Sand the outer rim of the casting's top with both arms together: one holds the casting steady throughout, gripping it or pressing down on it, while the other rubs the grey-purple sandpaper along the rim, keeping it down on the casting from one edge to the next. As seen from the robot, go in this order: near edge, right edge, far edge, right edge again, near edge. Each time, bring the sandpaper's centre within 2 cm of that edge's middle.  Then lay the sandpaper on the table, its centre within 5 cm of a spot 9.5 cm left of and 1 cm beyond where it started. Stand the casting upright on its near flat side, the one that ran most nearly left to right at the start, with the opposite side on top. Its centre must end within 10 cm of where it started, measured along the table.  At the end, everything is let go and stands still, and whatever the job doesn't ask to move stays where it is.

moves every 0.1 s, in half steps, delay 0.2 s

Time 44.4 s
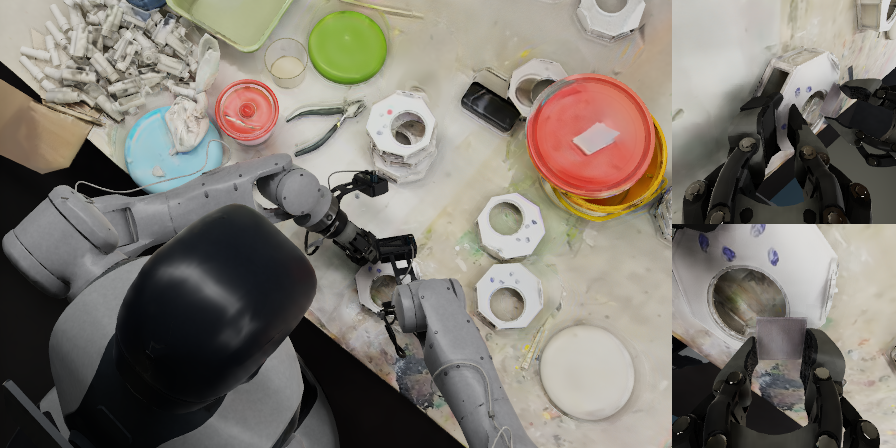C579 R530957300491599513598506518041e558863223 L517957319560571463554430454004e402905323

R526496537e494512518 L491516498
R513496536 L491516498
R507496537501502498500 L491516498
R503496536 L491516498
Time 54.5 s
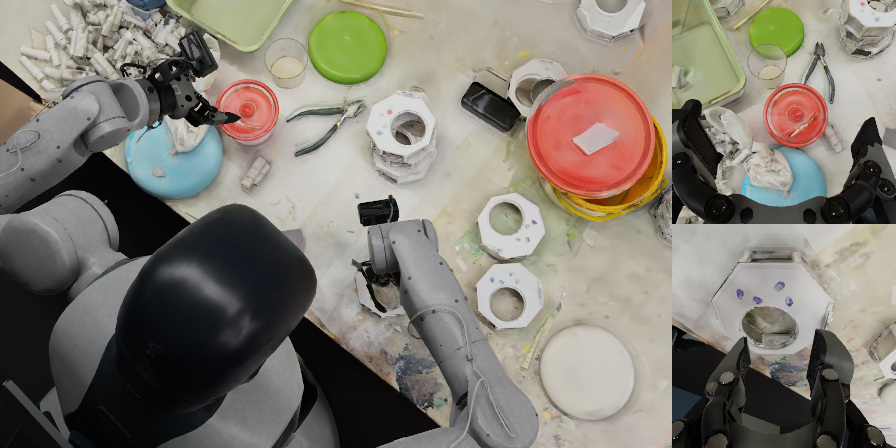C579 R526950309500600494598501518055e554865243 L453911388571559539548501412120e347875313

R522498497
R510498498
R502498501
hold
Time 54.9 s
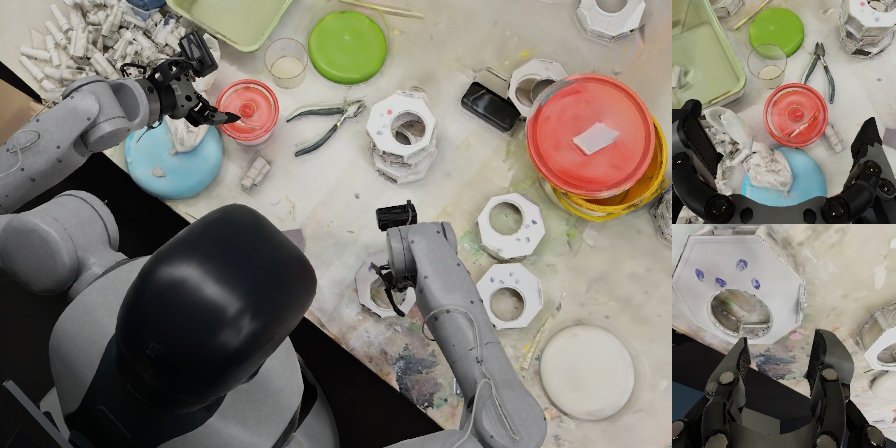C579 R532949307502600492599500517055e556861242 L453911388571559539548501412120e347875313

R502520501500498498500
R502538501500496498500
R500534498
R500528498
R500528500e496494516
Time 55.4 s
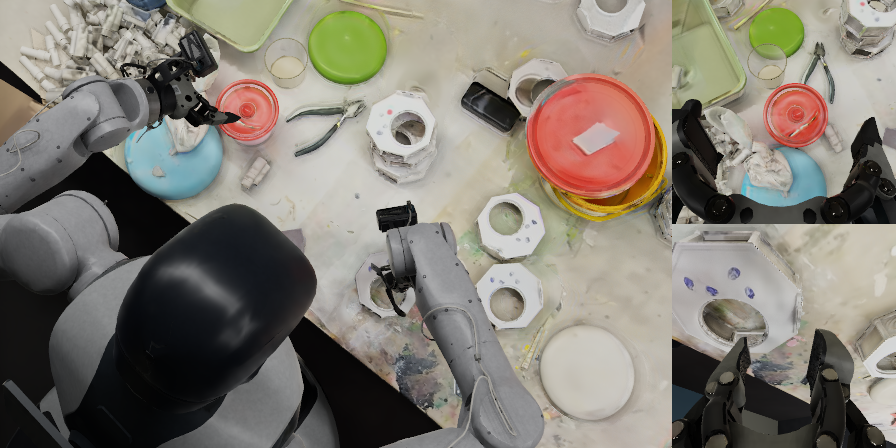C579 R533953307502600492598499518055e555861243 L453911388571559539548501412120e347875313

R500526498e496490517
R504518499
R503514503
R500514502
